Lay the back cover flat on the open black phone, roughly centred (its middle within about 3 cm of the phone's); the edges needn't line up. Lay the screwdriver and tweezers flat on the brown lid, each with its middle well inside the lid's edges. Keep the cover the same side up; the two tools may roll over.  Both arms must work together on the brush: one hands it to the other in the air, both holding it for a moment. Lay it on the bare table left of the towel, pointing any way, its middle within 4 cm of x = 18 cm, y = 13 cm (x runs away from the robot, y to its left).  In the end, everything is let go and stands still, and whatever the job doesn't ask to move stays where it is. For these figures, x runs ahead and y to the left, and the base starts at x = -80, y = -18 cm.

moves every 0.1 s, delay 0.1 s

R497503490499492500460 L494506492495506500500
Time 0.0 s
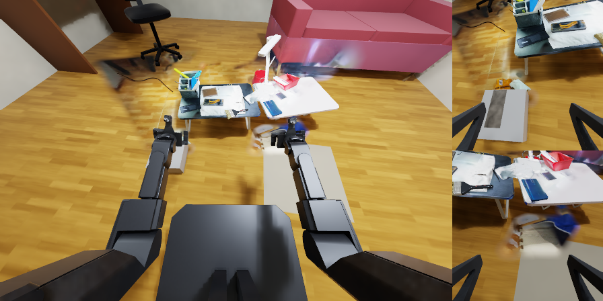C560 R572629352509553585599485499099e581605233 L434627351488553584599517503100e428604233

R496505480498484500460 L490516482489512501500
R503507470496482498468 L478515478489514504500
R505509468496482497489 L478519474488514503500
R498505472497481498500 L480522472486514503500
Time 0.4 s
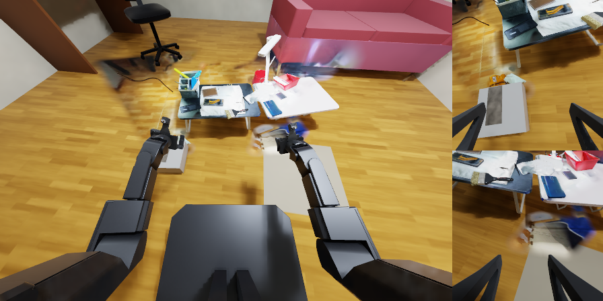C560 R569631344489556582597488521053e588603228 L432630347502562578597517483100e420601232

R497506472497481498500 L480522474486513504500
R499507471497480497500 L478523474486513505500
R499509470496480497500 L481526472486514504500
R499508471496481497500 L480526471486514505500
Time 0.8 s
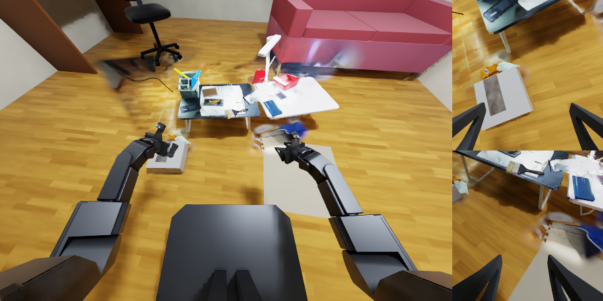C560 R566634334466559574587489549052e601597224 L426635338514574565590517461100e406594230

R498510471496481497500 L479526471485513505500
R498512470496481497500 L480524473486513505500
R500514470495482497500 L479522475487513506500
R501515469494482496500 L479519477487513507500
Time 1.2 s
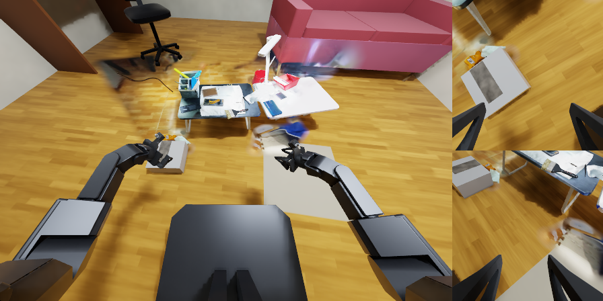C560 R563635323448561559569489572052e611590224 L420644327520586546578514439100e396586231

R501514470495481496500 L479516481488512507500
R501512473496481496500 L479515482489512507500
R503512475496482494500 L478517479489513508500
R502508479498481495500 L478518478489513509500
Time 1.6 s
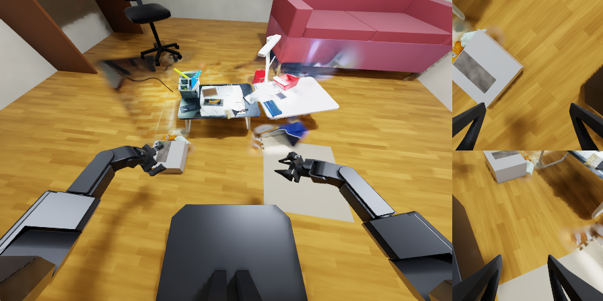C560 R560640309435566538546494589052e619584225 L413650318519594528563510423100e390580235

R501507479499481495500 L478517478489512509500
R502508479498482495500 L479517479489512510500
R501508477498481495500 L478517478490513510500
R501508479498481494500 L480516479491512510500
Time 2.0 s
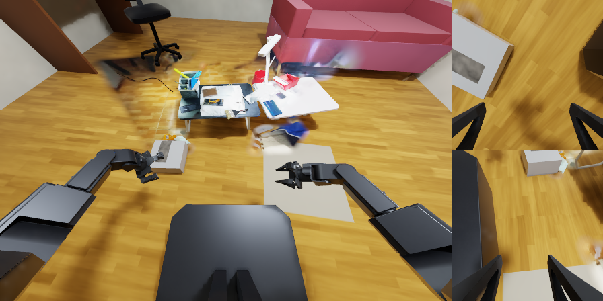C560 R557643298430569516519496598052e622580230 L406657309510599511545505411100e387575239

R501506479499481495500 L479515479491511511500
R501502490500489497500 L487509487494506506500
R501501490500490496500 L494502496498501502500
R499501489501487497500 L496499501
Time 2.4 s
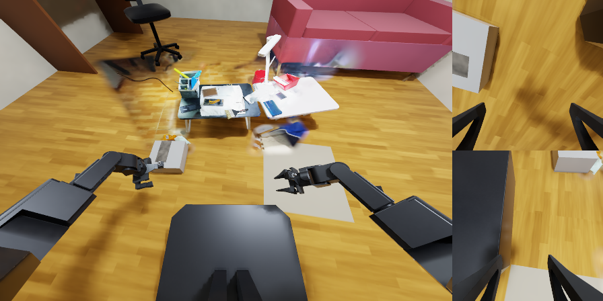C560 R556646288431573498496500600052e624577235 L401662302500600501532501405100e386574242

R500502488501486496500 L497499501
R502499496501493497500 L497499501
R502499497502494498500 L497499501
R502499496502493498500 L497499501
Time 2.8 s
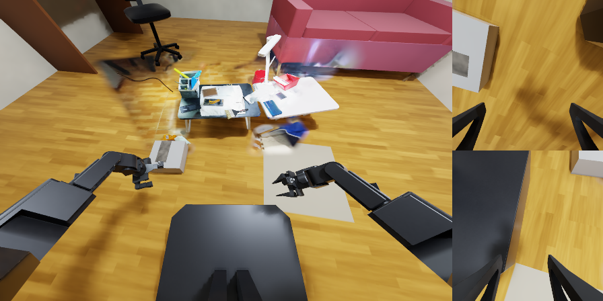C560 R555647283433574488483500599052e624576238 L401662302499600501533501405100e386573242

R502500496501493497500
R502499498502494498500
R502499498502494498500
R503500496501494497500
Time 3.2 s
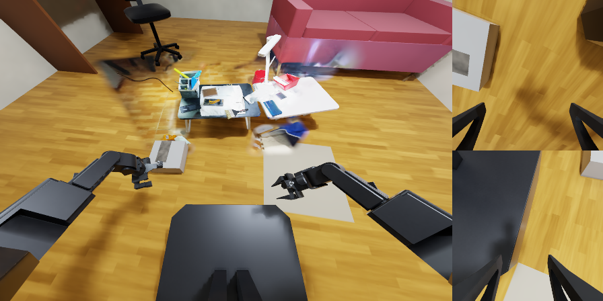C560 R555648280435575483476501597052e625576240 L400661302499600500533501406100e386573242

R503499498502494498500
R503498501502496499500e504492508
R504498503502498498500
R505497505
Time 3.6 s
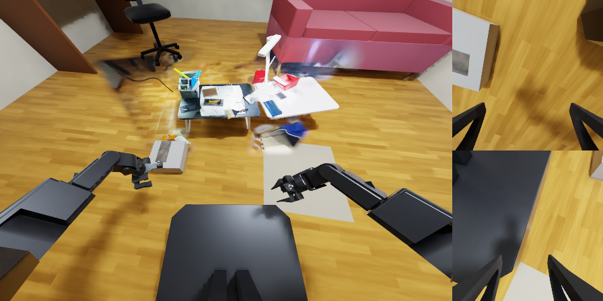C560 R554649278438575479470502595052e625575242 L400661302499600500533501406100e386573242

R503497505
R503497505
R503497505
R503498504
R501499502
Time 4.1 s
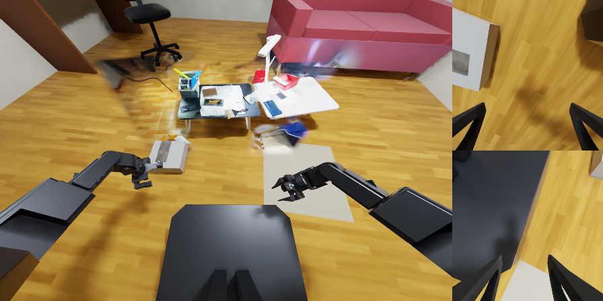C560 R555648279439576480470501595052e625574242 L400661303499600500533501406100e386573242

hold
B505499500
B510498500
B515497500
B518496500
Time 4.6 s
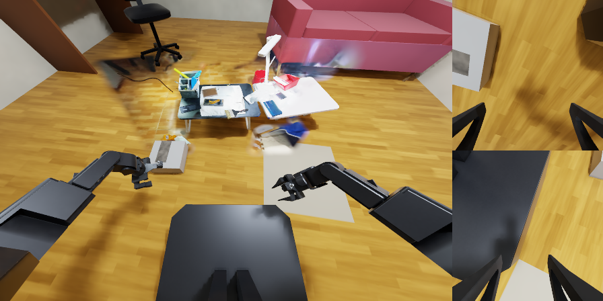C560 R555648280439576480470501595052e626574243 L400661303499600500533501406100e386573242

B520495500
B520495500
B520495500
B520495500
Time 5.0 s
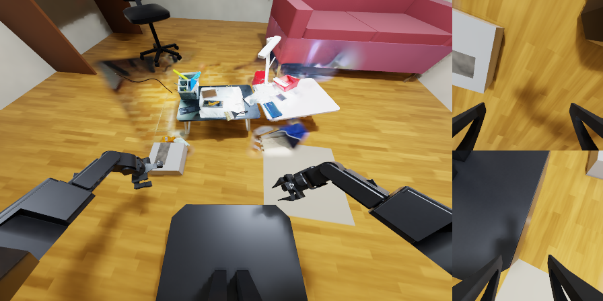C560 R556652281439576480469501595052e626578245 L400665304499600500533501406100e386577243

B520495500
B520495500
B520495500
B520495500
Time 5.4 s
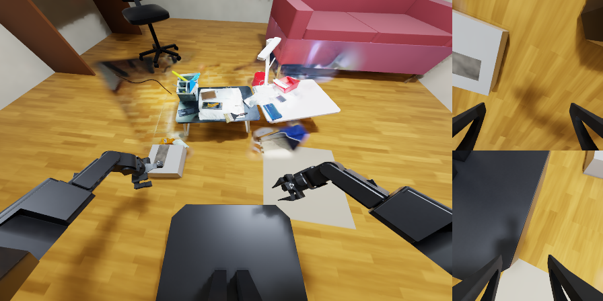C559 R556653279439576480471501596052e626579242 L401667304499600500532501405100e386578243

B520495500
B520495500
B520496500
B520496500
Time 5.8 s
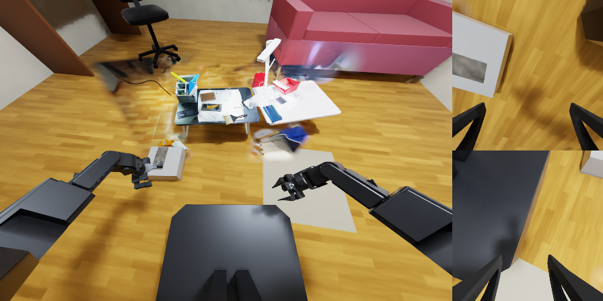C560 R554647278439576480470501595052e624573242 L399661302499600500533501406100e385572241

B520496500
B520495500
B520495500
B520495500
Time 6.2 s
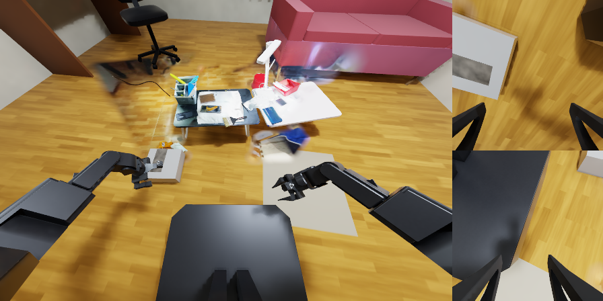C560 R555645280439576480470501595052e625571243 L400659304499600500533501405100e386570243

B520495500
B520495500
B520495500
B520495500
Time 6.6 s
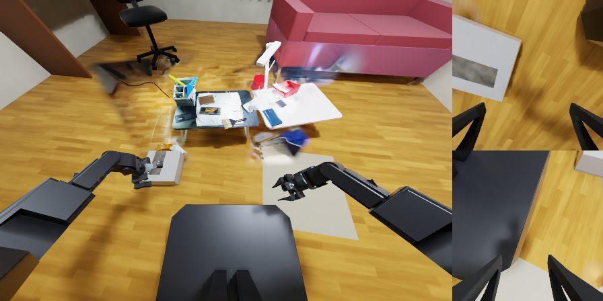C561 R551653277438576481471501596052e621578239 L396666302499600500532501405100e381578242

B520495500
B520495500
B520495500
B520496500
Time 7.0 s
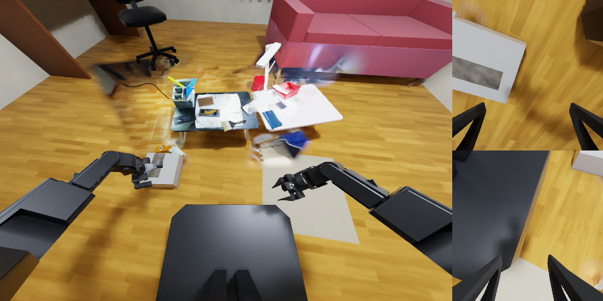C560 R555649280439576480470501595052e625574242 L400662304499600500532501405100e386574243

B520496500
B520496500
B520495500
B520495500
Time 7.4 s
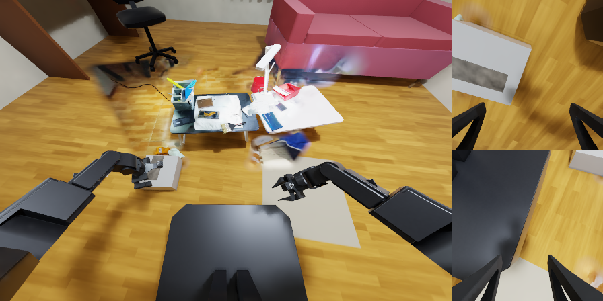C560 R557650279439576480470501595052e627575242 L402663303499600500533501406100e387574242

B520495500
B520495500
B520495500
B520495500
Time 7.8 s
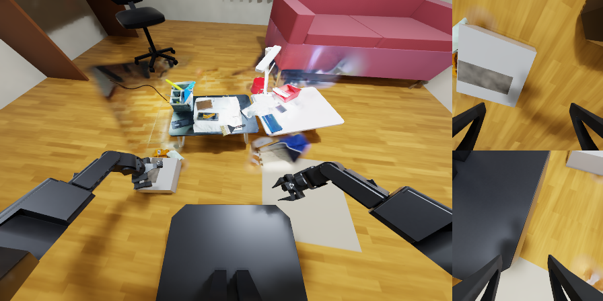C561 R555650278439576480470501595052e625575241 L400663301499600500533501406100e386575241

B520495500
B520495500
B520495500
B520496500
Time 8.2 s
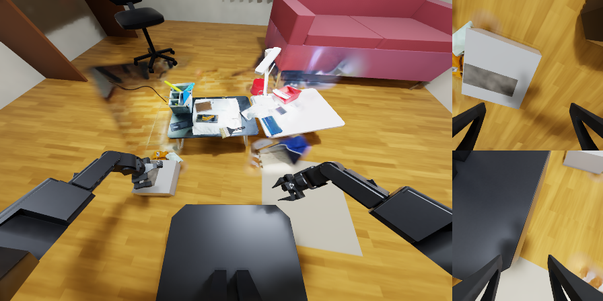C560 R556650282439576480470501595052e626575245 L400663305499600500533501406100e386574244

B520496500
B520496500
B520495500
B520495500
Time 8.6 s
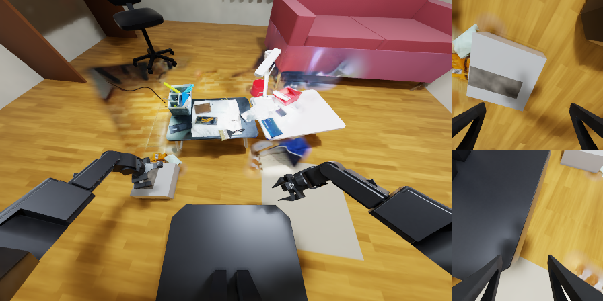C560 R554649279438576481471501596052e624575241 L399663304499600500531501405100e384574244

B520495500
B520495500
B520495500
B520495500
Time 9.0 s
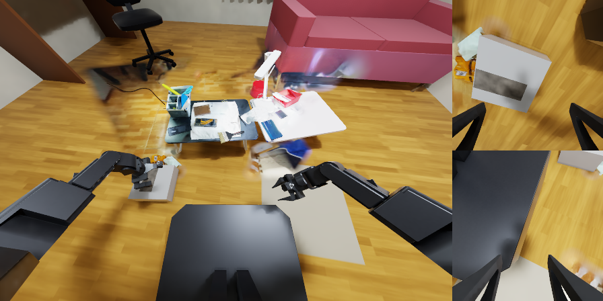C560 R554648278439576480470501595052e624573242 L399661301499600500533501406100e384573241

B520495500
B520495500
B520495500
B520495500
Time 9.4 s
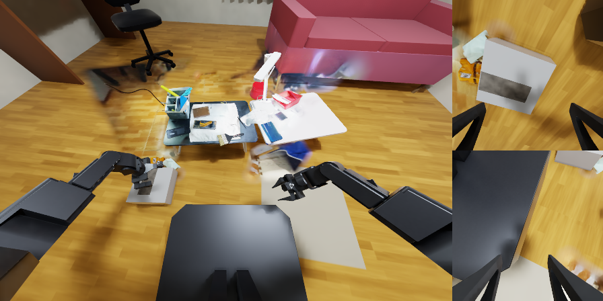C560 R555649282439576480470501595052e625575245 L400662305499600500533501406100e386574245

B520496500
B520496500
B520496500
B520495500
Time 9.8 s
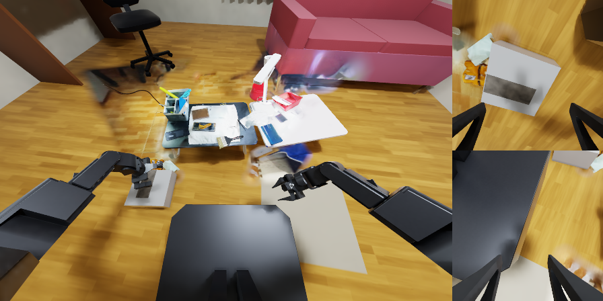C561 R560650282439576480470501595052e630575246 L404663306499600500533501406100e390574245

B520495500
B520495500
B520495500
B520495500
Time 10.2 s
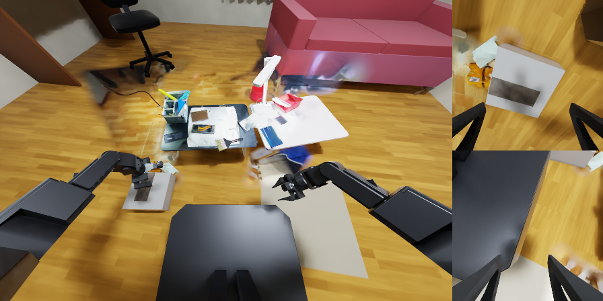C561 R557650278439576480470501596052e626575241 L401663303499600500532501405100e387575242

B520495500
B520495500
B520495500
B520495500
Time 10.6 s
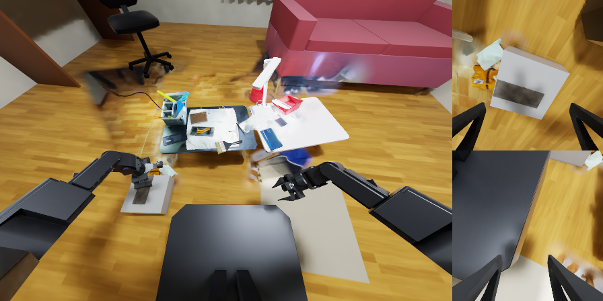C561 R559651278438576481471501596052e628576240 L404664303499600500532501405100e389575243

B520496500
B520496500
B520496500
B520495500
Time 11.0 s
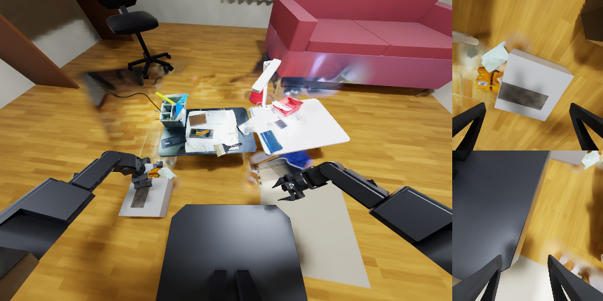C560 R557647279439576480470501595052e627572242 L402660303499600500533501405100e387572242

B520495500
B520495500
B520495500
B520495500
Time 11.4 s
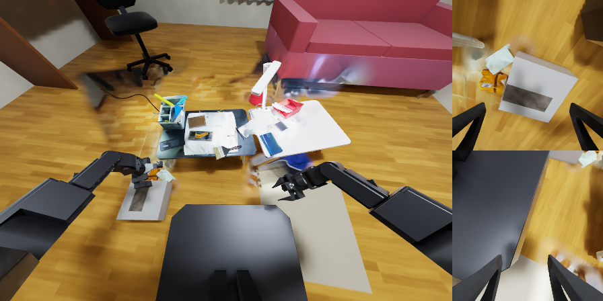C561 R555648277439576480470501595052e624574240 L399662302499600500532501405100e385573241

B520495500
B520495500
B520495500
B520495500
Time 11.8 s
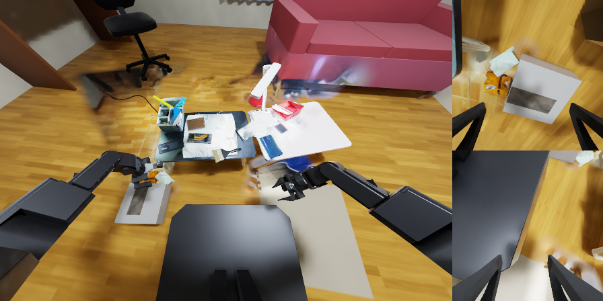C560 R559648281439576479469501595052e630574245 L404661303499600500534501406100e390573242

B520496500
B520496500
B520496500
B520495500
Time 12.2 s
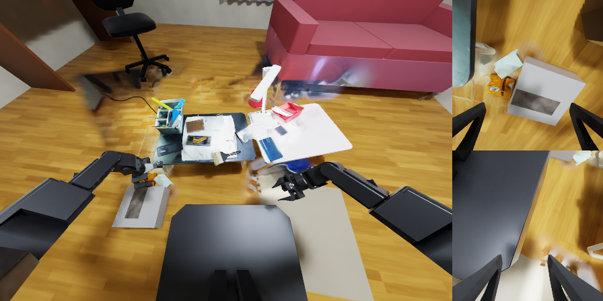C560 R558652280439576480470501595053e628577243 L403665304499600500533501405100e388577243

B520495500
B520495500
B520495500
B520495501
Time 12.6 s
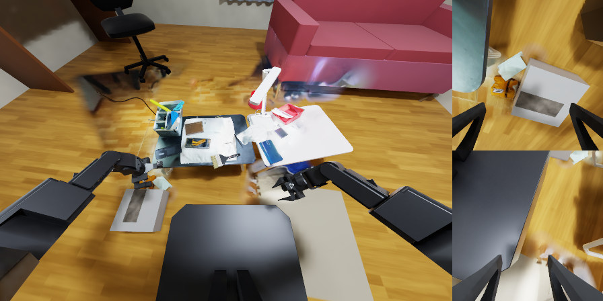C560 R557648278439576480470501595053e627574241 L401661301499600500533501405100e387573241

B520495500
B520495500
B520495500
B520495500
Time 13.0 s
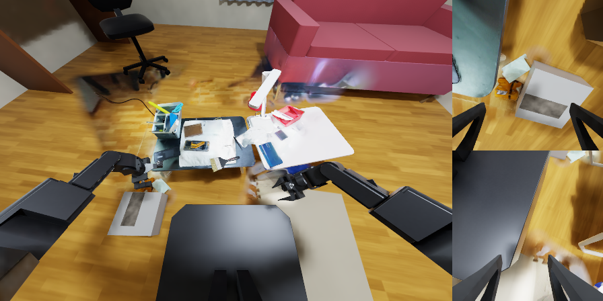C561 R555648278439576479469501595053e625574241 L399661299499600500534501406100e386573239

B520496500
B520496500
B520496500
B520495500
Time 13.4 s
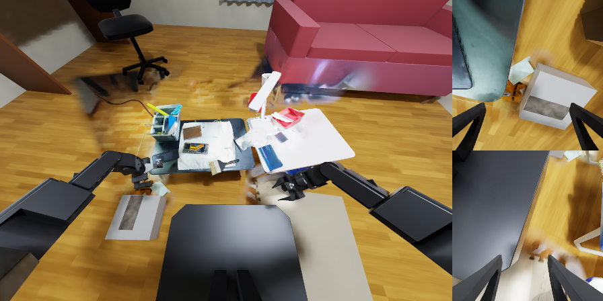C560 R558651277439576480470501596053e628576239 L403664301499600500532501405100e388576241

B520495500
B520495500
B520495500
B520495500
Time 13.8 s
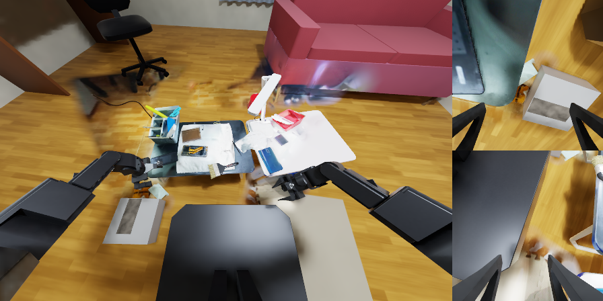C560 R553651281439576480470501595053e623577244 L398665305499600500532501405100e383576244

B520495500
B520495500
B520495500
B520495500
